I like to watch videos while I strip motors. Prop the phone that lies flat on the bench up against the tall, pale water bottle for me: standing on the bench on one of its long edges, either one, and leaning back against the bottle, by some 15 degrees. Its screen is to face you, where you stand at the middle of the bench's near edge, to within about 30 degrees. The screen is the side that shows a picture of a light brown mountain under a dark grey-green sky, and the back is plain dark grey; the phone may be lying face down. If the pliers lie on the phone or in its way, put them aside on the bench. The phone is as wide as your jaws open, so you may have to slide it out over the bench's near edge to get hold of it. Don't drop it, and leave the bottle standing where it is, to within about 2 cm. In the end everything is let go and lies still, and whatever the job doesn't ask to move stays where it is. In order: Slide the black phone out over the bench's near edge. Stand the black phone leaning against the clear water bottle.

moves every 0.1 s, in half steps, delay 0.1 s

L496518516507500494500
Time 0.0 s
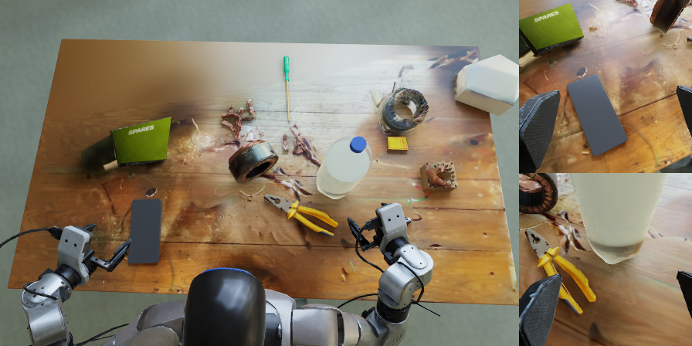C572 R561711298466559573592505538083e566706234 L424693282534559573592494462082e415686215

L490536532514500490500
L488554547516504489500
L488564553511508495500
L491568557510512497500
L494550539506508498500
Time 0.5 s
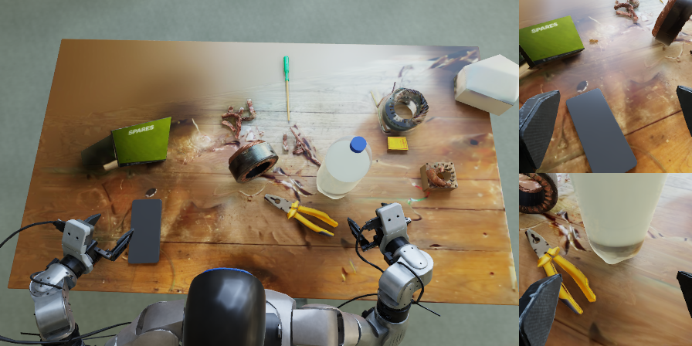C572 R561711298466559573592505538083e566706234 L422703291541549577590491458082e416693217

L498552538499514504500
L502556543495518512500
L502564553494524516500
L506568552490528524500
L506570550487532529500
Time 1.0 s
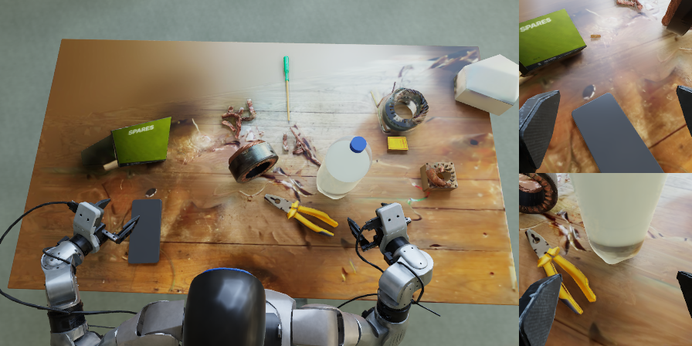C572 R561711298466559573592505538083e566706234 L421715301547553571585494448082e413694226

L506566544484534533500
L504560536485532535500
L504554528484532538500
L504548522486532537500
L500544516486534537500
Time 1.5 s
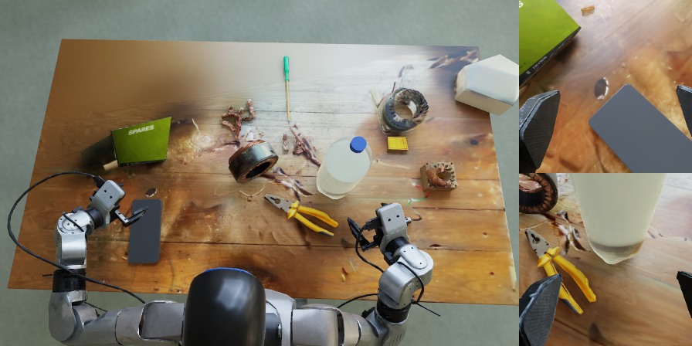C572 R561711298466559573592505538083e566706234 L423727310546571553570507429082e411691240

L499544513486534537500
L495538512486534537500
L494538508486534539500
L491534505487534537500
L490530503488534539500
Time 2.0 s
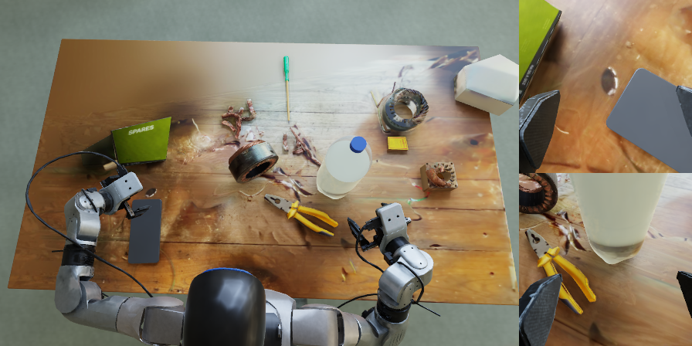C572 R561711298466559573592505538083e566706234 L423736313537587533546514412082e412691251

L488524503490536538500
L488518503492536538500
L485516500493538535500
L485512500493538533500
L483508499494540531500
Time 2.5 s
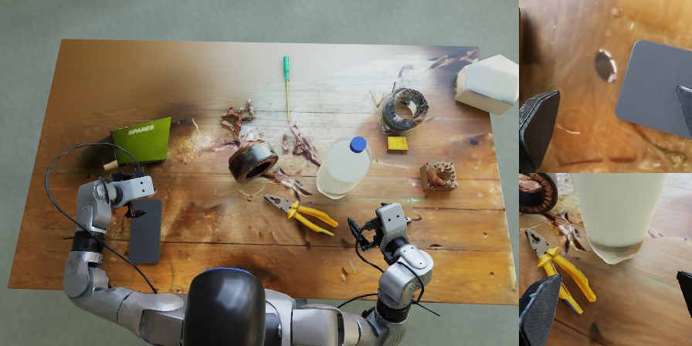C572 R561711298466559573592505538083e566706234 L421741313521596518517515403082e414692257

L482506497494540531500
L479504493494540531500
L481502493494542529500
L478498489493540527500
L480496489494536522500e498478507
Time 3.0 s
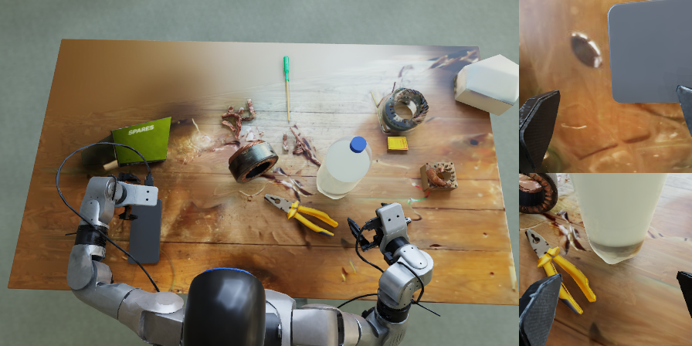C572 R561711298466559573592505538083e566706234 L417744310507599508489509401082e415691259

L483492492497530518500e497476505
L484492494497524513500
L490494494496520509500
L487490497499518511500
L485488498499518511500
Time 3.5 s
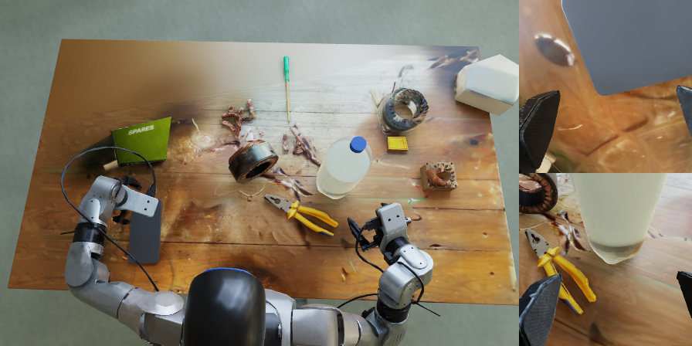C572 R561711298466559573592505538083e566706234 L414745307498600502469501405082e415689260

L485486498499518511500
L488486503500512508500
L493486506504506505500
L496486507
L496486509
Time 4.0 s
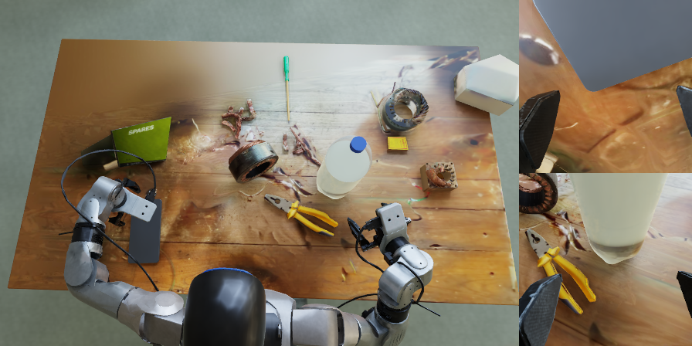C572 R561711298466559573592505538083e566706234 L413745305495600500464498407082e415689260

L498488509
L499488511
L499488511
L499488511
L499488511
L499488511
L499486511
L499486511
L498490509
L498490509
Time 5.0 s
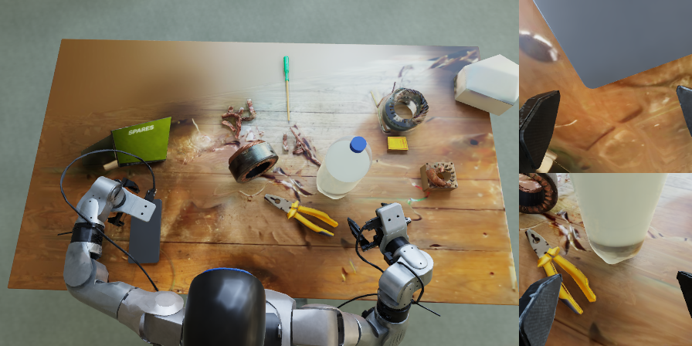C572 R561711298466559573592505538083e566706234 L412745305495600500464498407082e415688260

L498490507
L500490508
L500490508
L498490507
L500490506
L500490506
L500490506
L498490507
L498490507
L500492506
L500492506
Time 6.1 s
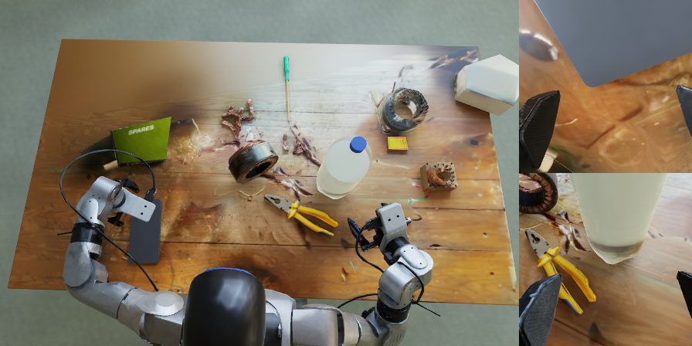C572 R561711298466559573592505538083e566706234 L412744305495600501464498407082e415689260

R509504495496500495500 L500504506
R518508489494500487500 L502514506
R530516481490502478500 L501528504
R539518477488502472500 L502536501
R545518475487502468500 L507530496
R547516474486502466500e511468464 L512522490
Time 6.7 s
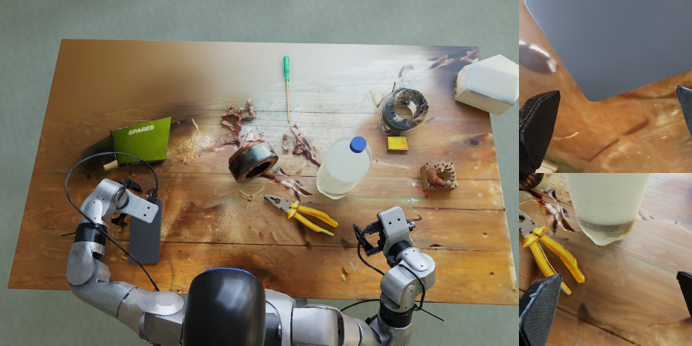C572 R567714293476569568592495538083e567703229 L413750305495600501464499407082e415690260

R547516474488502466500e509468464 L520510484499500498500
R545514475489502468500 L531506479
R544510477491502467500 L546506472494498487500
R545510475490502465500 L558506471492494477500
R549510474490502463500 L572506467489492468500
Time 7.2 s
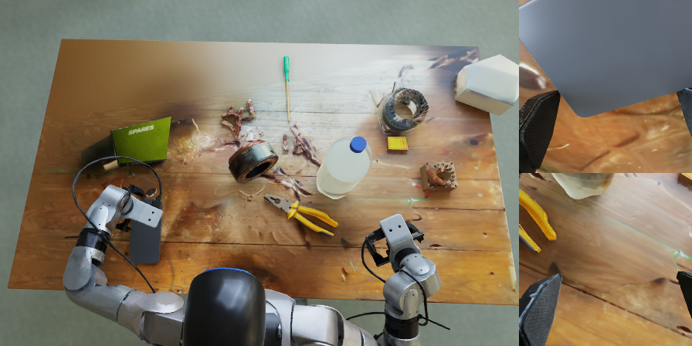C572 R577720286496580559589477538083e569698223 L417750302497600501467500406082e414690257

R500500500500500500500 L500500500500500500500
R500500500500500500500 L500500500500500500500
L487502506500504508500
R509506489496502495500 L494502500
R506498498
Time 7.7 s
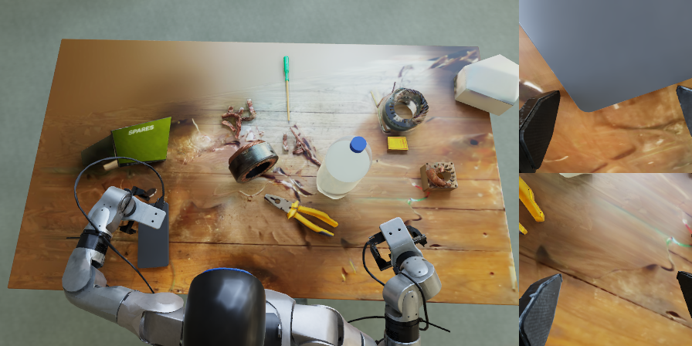C572 R578720285497581558589476539083e568697221 L419750301499600500467500406082e414690257

R506498498
R504498499
R506498498
R511498495498502494500 L501498498499502498500
R514500492497502490500 L507494494
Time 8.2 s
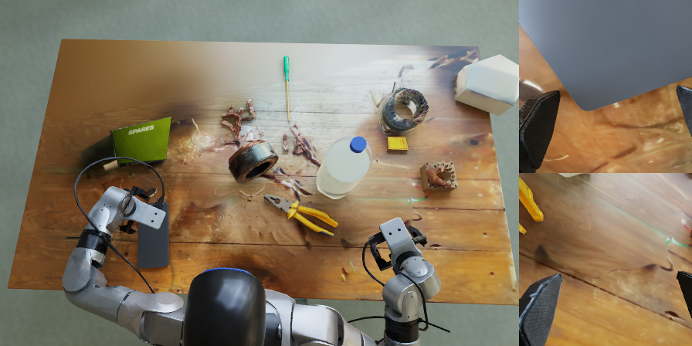C572 R578720285497581558589475539083e568697220 L418750301499600501466500406082e414690256

R523500487495502483500 L518492489496500493500
R530500488496502478500 L525492485495498489500
R531500485495500474500 L541492484495496483500
R531500485495500474500 L549494482494494479500
R531500485495500474500 L557494482495492474500
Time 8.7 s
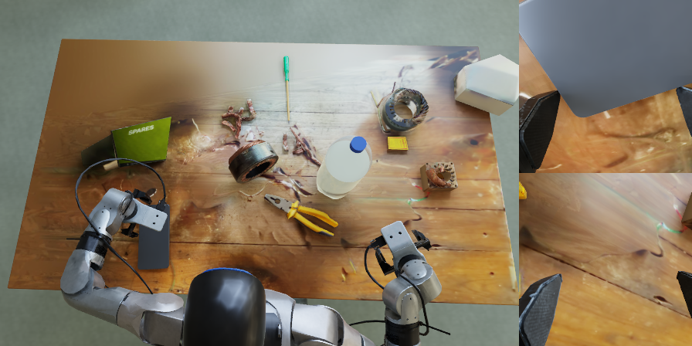C572 R582722282508583555586466539083e568695218 L422750298505600497469498405082e413690255

R531500485495500474500 L563494480494490473500
R531500483494500473500 L571492478494490471500
R530502481494500473500 L576492476494490471500
R528502482495500474500 L579492478494492471500
R528504480495502474500 L579492478496492470500
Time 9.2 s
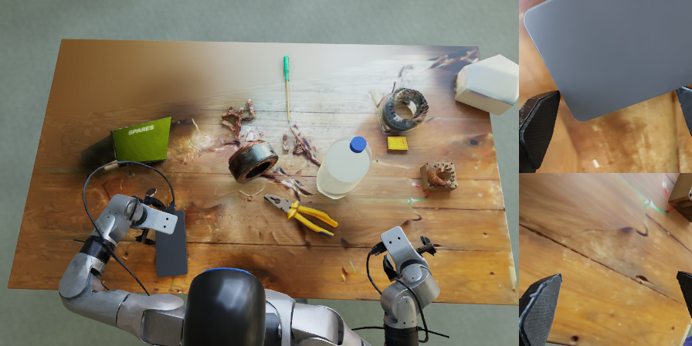C572 R588723278523584550578454542083e567693214 L437750292525597492477498403082e413690253

R525504478495502474500 L578492482496492470500
R525504478495500474500 L580492482496492472500
R525502478495500474500 L581492484496492472500
R525502476495500474500 L581492484497492474500
R517500485497500482500 L557492490499496482500
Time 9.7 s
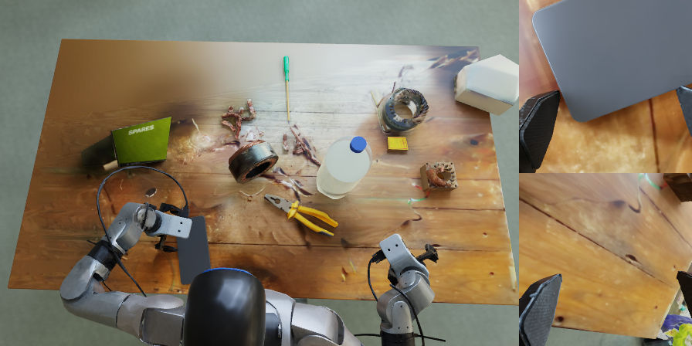C572 R593725273535582546571445544083e565692211 L450750289541591491483498401082e413692252

R515500486498498484500 L552492492500498484500
R513498488498498484500 L548494493500498484500
R514500484497500482500 L553494489499498482500
R510496491499500488500 L537494492499498488500
R510498491499500490500 L533492493499500490500
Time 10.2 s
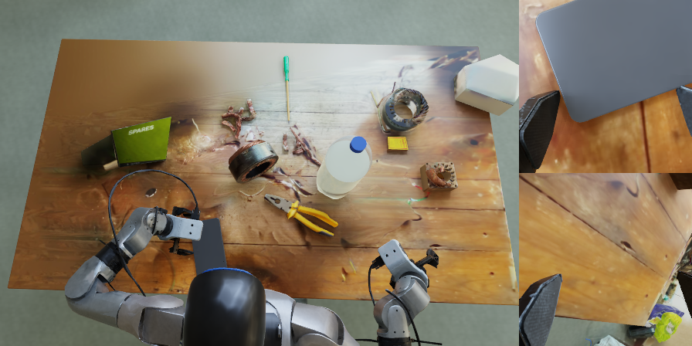C572 R594726271542579544565440546083e564691208 L459750287549587492486499401082e414695252

R510496491499500490500 L532492495499500490500
R509498489499500488500 L534492495499500490500
R509498489499500490500 L529494494499500490500
R508496492499500490500 L527494494500500492500
R509496493500500492500 L527494494500502492500
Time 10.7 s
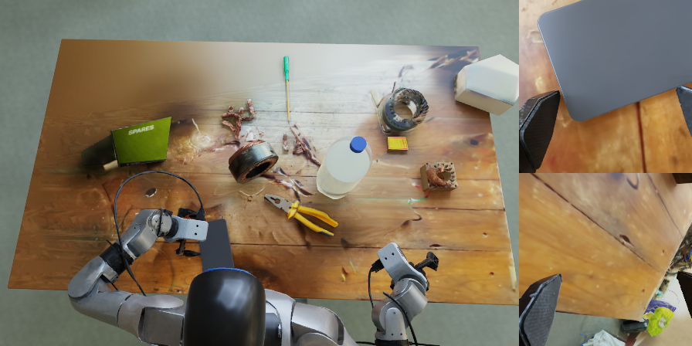C572 R595727269545577544562437546083e563691207 L463750287552585492487499401082e414697253

R509496493500500492500 L527494492500502492500
R508496492500500492500 L525492493500502492500
R506496492498502492500 L519492495500502492500
R507494494 L515494494498502494500
R505494496 L513494494
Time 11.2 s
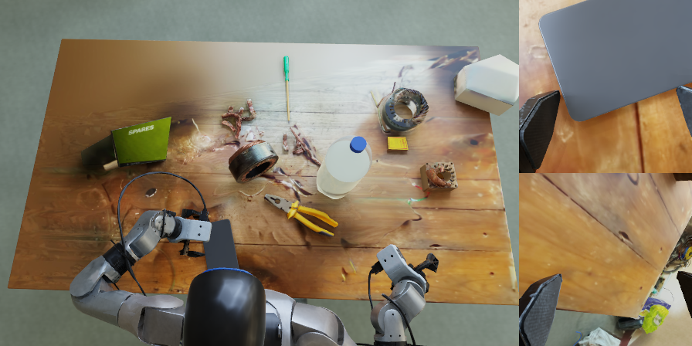C572 R596727268547577543561436547083e563691206 L465750286554584493488499401082e414697253

R506494498 L511494495
R504494499 L511494495
R504492499 L512494497
R506492500 L512494497
R506492500 L512494497
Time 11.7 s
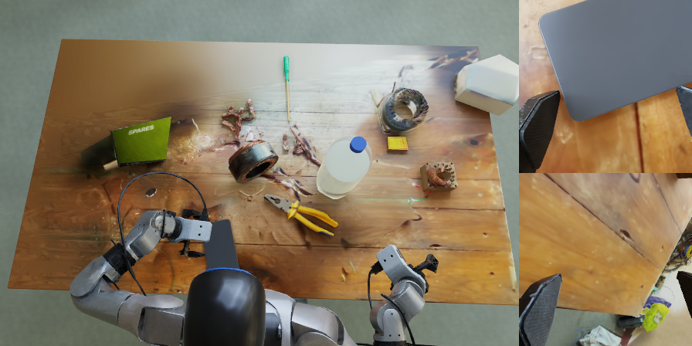C572 R596727268547577543561436547083e563691206 L465750286554584492488499401082e415698253

R506492500 L510494497
R506492498 L510494497
R506492498 L509494495
R506492498 L508494498
R506492498 L508494498
R506492498 L508494498
R506492498 L508496498
R506492498 L508496498
R506492498 L508496498
R506494498 L506496498
R506494498 L506496498
R506494498 L505496496
R506494498 L506496498
R506494498 L506496498
R506494498 L505496496
R506494498 L506496498
R506494498 L506496498
R504494499 L503496497
R502496499 L504496499
L504496499
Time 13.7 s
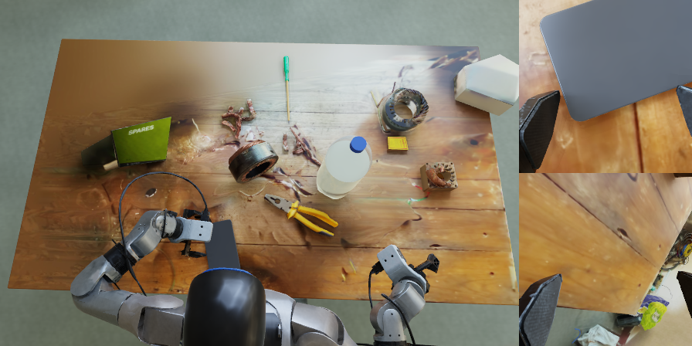C572 R596727268549576543560435547083e562690206 L466750286555583492487499401082e415698253

L504496499
R502500493500498494500 L512498497501500496500
R506504486499498488500 L520500497500500494500
R508510475497496482500 L538500494499500490500
R504516470495494476500 L547502491499498488500
R500520465497494474500 L559500488498498486500
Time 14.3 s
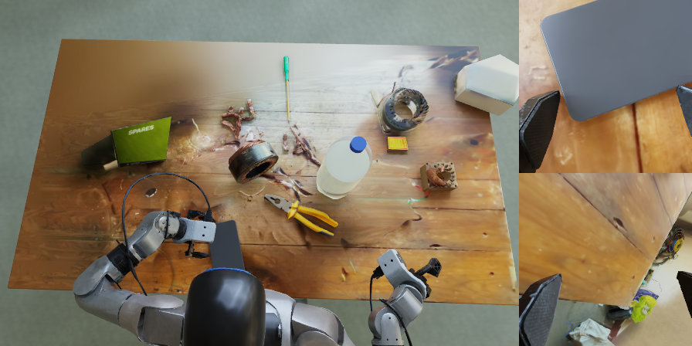C572 R599728263558570542551429548083e559690202 L472750285560580492488499401082e417701254

R497520466498492471500 L561500487498496486500
R490522463501490473500 L568500485498498484500
R485524463501488473500 L571500486498498486500
R477526461501486475500 L572500484498498486500
R472528460504484476500 L570500482499498488500
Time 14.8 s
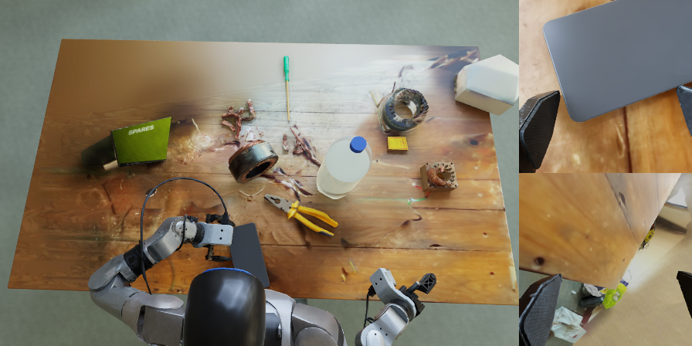C572 R597731255569555547531419550083e549689195 L487750283569572493491499400082e422709256

R460530459507482479500e435498468 L567500481499498490500
R453532459507480481500e436496472 L569500481499500490500
R441532460510478485500 L568500477501500489500
R436532464511476487500 L568502475502500491500
R427534462512476492500 L567500473502500491500
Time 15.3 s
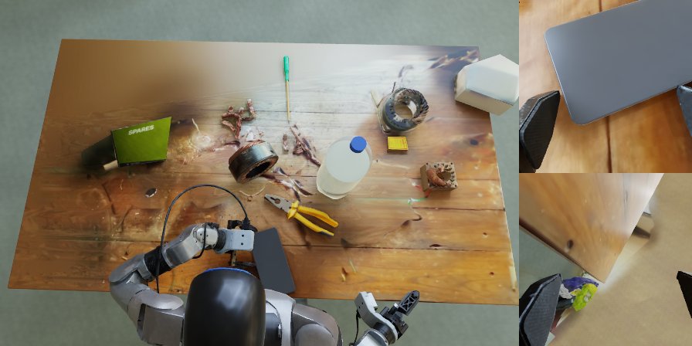C572 R588736246569539561510412546083e538687190 L503750279575566493493498400082e430716258

R423534463513476494500 L567502471500500492500
R419534464514476498500 L567502471500502494500
R416532466515476500500 L567502473500502494500
R413532464516476504500 L567504473e557528496
R413530464516476506500 L567504473501500496500e559526494
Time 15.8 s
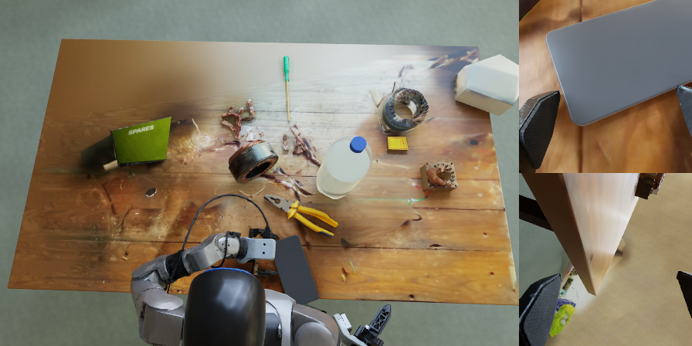C572 R575740241559527576497407536083e532687189 L516750274578562493492498400082e440721259

R412528467515476508500 L568504475
R410526469515476508500 L564506476501500498500
R435520477508486508500 L544504479
R442518479507488509500 L539504483
R445514480507488510500 L539504483
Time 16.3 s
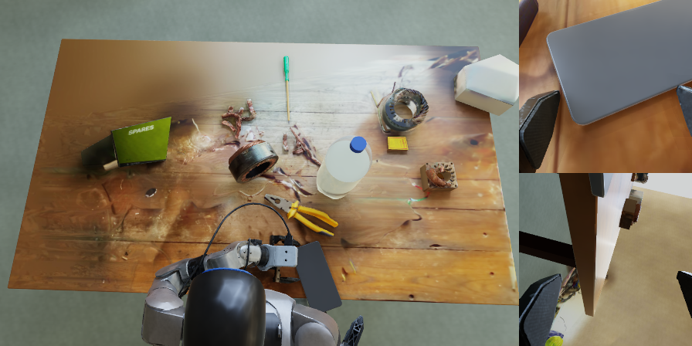C572 R560742236545518587491403525083e530689189 L529750271580560494494498400082e451725259

R440516479507488510500 L545504481
R456512483505494509500 L527504484
R463510486502496508500 L523504485
R465510485502494508500 L521504488
R463510486503494510500 L523504485
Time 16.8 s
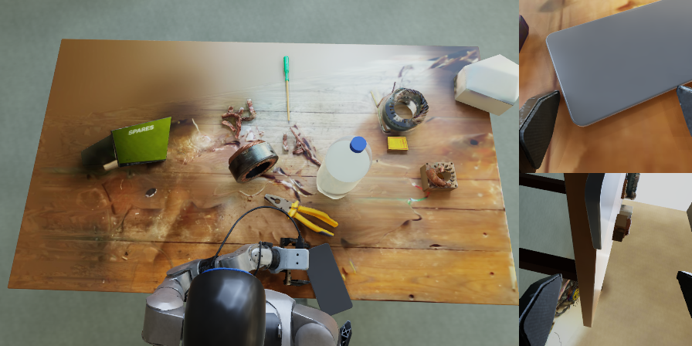C572 R554743234538514591490402519083e529691190 L535750269580560494494498400082e457725259

R465510487503496510500 L519504486
R468510488503498510500 L517504487
R470510488500498508500 L515504487
R471510487500498508500 L515504487
R471508487500498508500 L515504486
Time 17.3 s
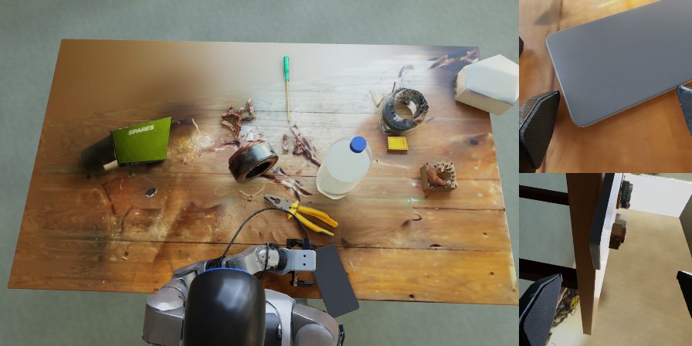C572 R551744233535512593491402516083e529692190 L538750269580560494494499400082e460725259

R476508490500498508500 L513504486
R481508491498500509500 L507504488
R483508492498502509500 L503504489
R485508492498502507500 L501504489
R485508492498502507500 L501504489
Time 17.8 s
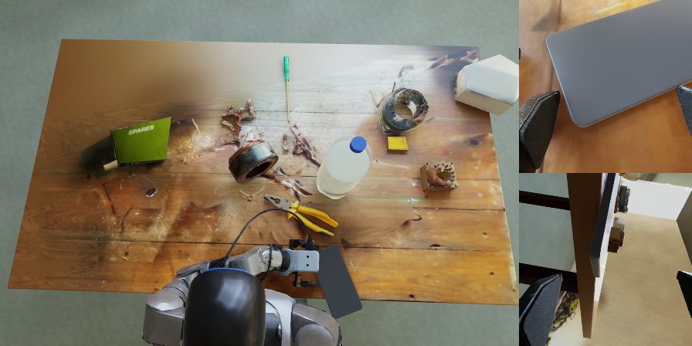C572 R549744233533511594491402515083e529692190 L539750269580560495494499400082e461725259

R485508492498502507500 L501504489
R486506494496502507500 L501504489
R486506494496502507500 L502502491
R486506494498502507500 L500502492
R487508491496504507500 L500502492
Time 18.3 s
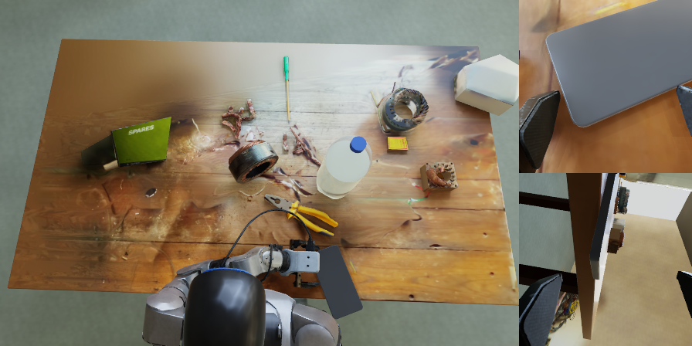C572 R549744233533511594491402515083e529692190 L540750268580560495494500400082e461725259

R487508491496504507500 L500502492
R487506491498504507500 L500502492
R487506491498502507500 L500502492
R487506491496502507500 L500502492
R487508491496502507500 L500502492
R487508491496502507500 L500502492
R487508491496502507500 L500502494
R487508491496502507500 L500502494
R487508491496502507500 L500502492
R492506492497504505500 L500502492
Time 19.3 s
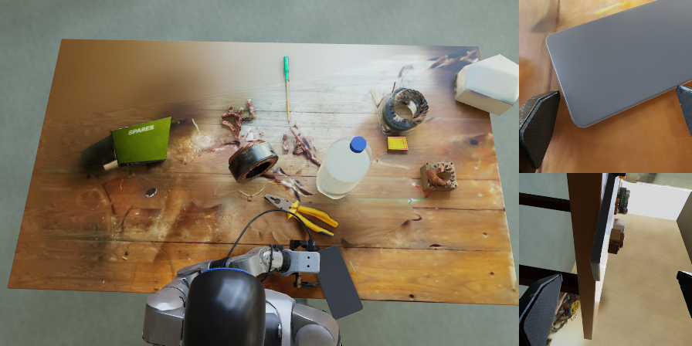C572 R548744233533512594492401515083e529692190 L540750268580560495494500400082e461725259

R496504495 L500502492
R499502496 L498502494
L498502494
L500502492
L500502492
L498502494
L498502494
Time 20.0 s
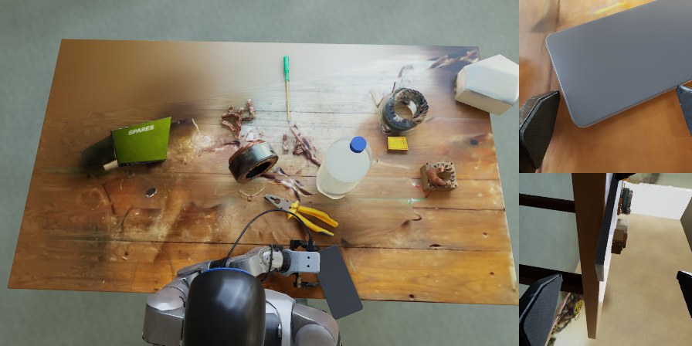C572 R547745232533513593493401516083e528692190 L540750268580560495494500400082e461725259

L498502494
L500502492
R507498517 L500502492
R514498534 L498502494
R523496558 L500502494
R529494573 L498502494
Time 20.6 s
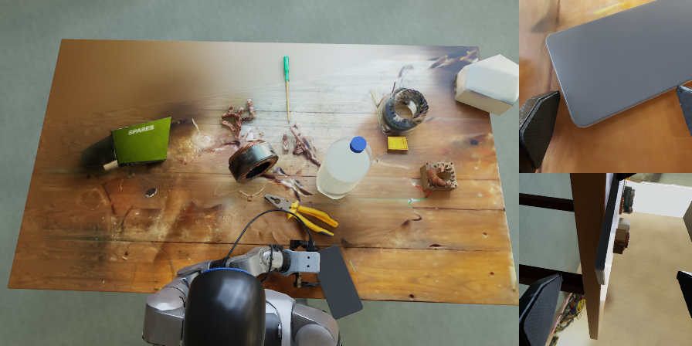C572 R549745237534515593495402517083e529692190 L540750268580560495494500400082e461725259

R526492561 L498502494
R521492544 L498502494
R515494531 L500502494
R511492524503500497492 L498502494
R509488516503500497492 L498502494
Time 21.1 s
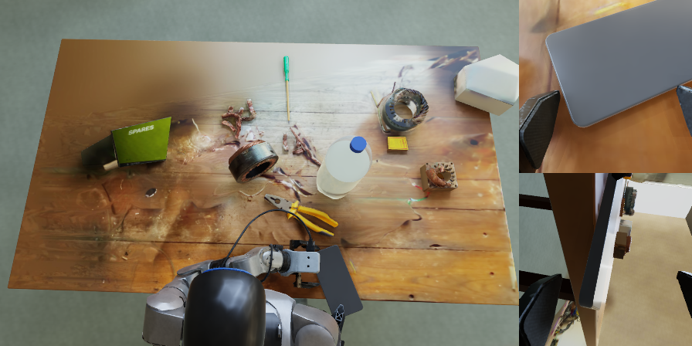C572 R552745244534515593495402517080e531693190 L540750268580560495494500400082e461725259

R507490510503498497460 L498502494
R505492509503498497460 L498502494
R504494507501498498460 L499502496
R504492507503500497460 L499502496
R502492508503498497469 L499502496
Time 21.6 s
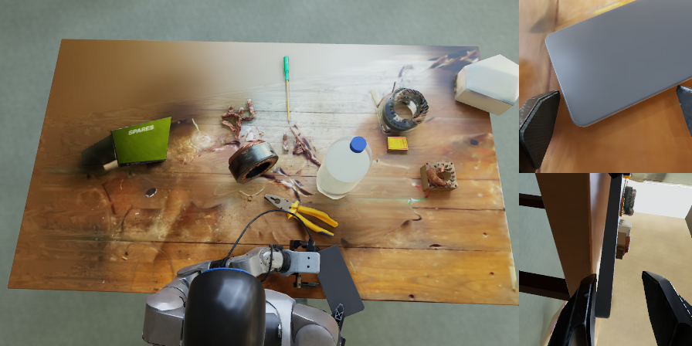C572 R552744245534514593494402517011e531693190 L540750268580560495494500400082e461725259

R502492508503498497487 L499502496
R502496508502498499492 L499502496
R502498508502500499492 L499502496
R502498508502498499492 L499502496
R512482507 L487492499
R521468507 L476480503
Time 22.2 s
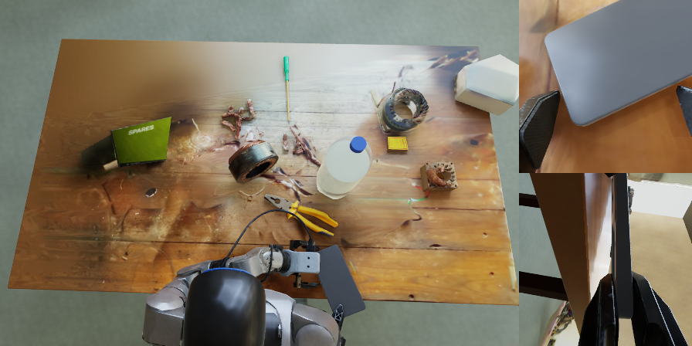C572 R553743245534514593494402517008e533690190 L538750267579561494492499400082e459725259

R528450517502494506493 L455470510
R527438530505488511493 L442460523
R508440552512478521493 L437452528504498493500
R491452565512474530493 L439446527505500488500
R480464568512470534493 L439448527505500488500
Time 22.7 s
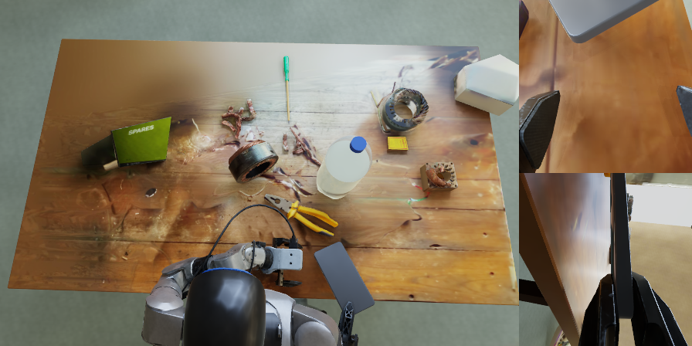C572 R555735251519519596506402519008e541683190 L523746270577563492492497400082e449724260

R478470569510470535493 L440450529506498490500
R477474567510470535493 L440450529506498490500
R478472569510470537493 L438450530506498490500
R478470569511470539493 L461460523506498490500
R478470569509472539493 L490468517507500490500
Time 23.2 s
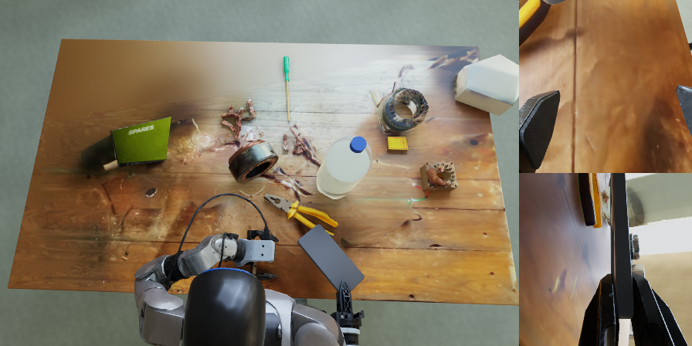C572 R551733261494521598525405521008e552682195 L510741273578563492493496400082e438721259

R478470569507472540493 L508476512506500492500
R480470568504472538493 L506482515507498494500
R482470567503472539493 L504484515507498494500
R483470565501472539493 L506484515509498493500
R483470565499474540493 L506484513507498494500
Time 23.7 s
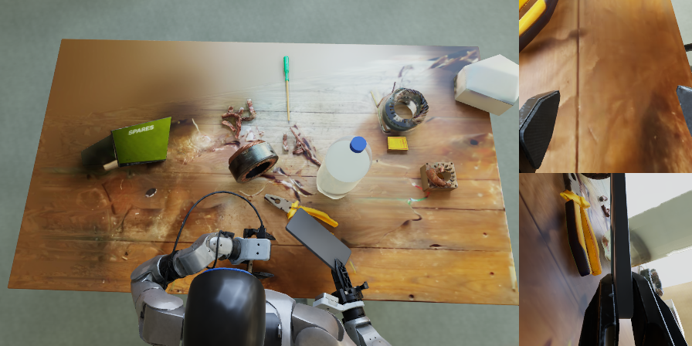C572 R546730274469517593544415530008e564684206 L510739273578561491492496400082e437720259

R482470563497474542493 L506486513507498494500
R484468563493474541493 L506488513507498496500
R488466560491474542493 L506486513507498494500
R491466557486476539493 L506486515507498494500
R493464558484478540493 L506486515507498494500
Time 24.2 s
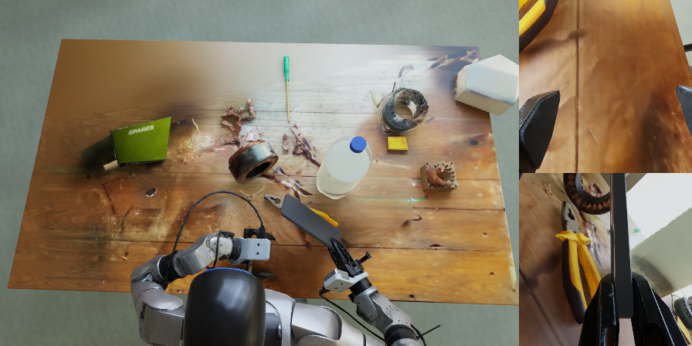C572 R543727287445516582558436551008e572686222 L510739273578561491492496400082e437720259

R497464555479478537493 L506486515507498494500
R501464554477480536493 L506486515507498494500
R505464548471484529493 L504486515507498496500
R509464545470486525493 L504486515507498496500
R513466540466488520493 L504488513507498496500
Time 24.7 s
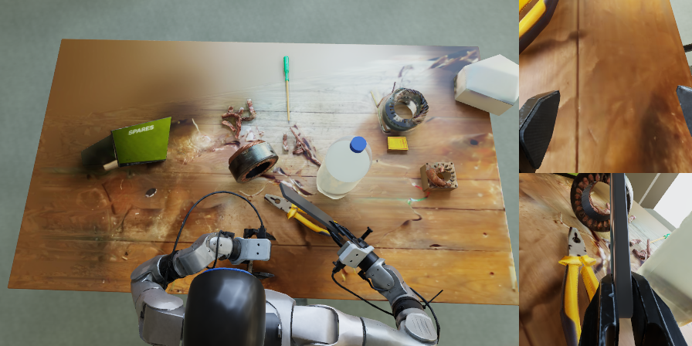C572 R543725294432522570560462571008e574684233 L510739273578562491492496400082e437720259

R513466540466488518493 L506486513507498494500
R518466534464490512493 L506486513507498494500
R517466531465490508493 L506486513507498494500
R518468526465490501493 L506486513507498494500
R517468524466492499493 L506486513507498494500
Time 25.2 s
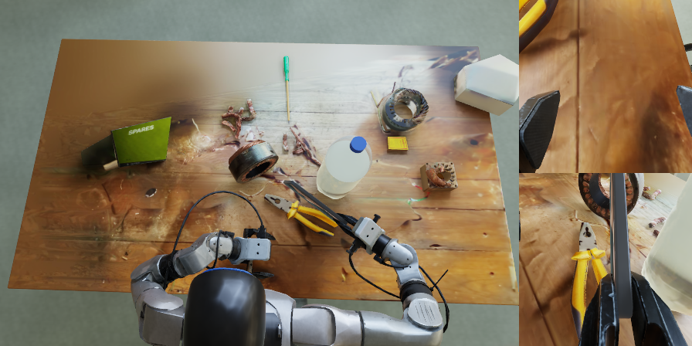C572 R547724297425539554556494583008e575678239 L510739273578561491492496400082e437720259

R521468521465492495493 L505488511507498494500
R524468520467492493493 L504492507
R528470519466494489493 L502494506e494492510
R530474519465494487493 L501498504e494492510
R527482523480494489493
